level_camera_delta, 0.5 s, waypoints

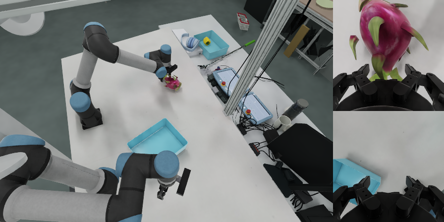R 3 818 167, 0 100 1, -37 1 -93, 85. L -3 1079 1037, -1 100 -1, -69 -1 -72, 85. Camera 1132, 0 83 55, 100 0 0

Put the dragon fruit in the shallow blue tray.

R500500500 L499511500500500500457
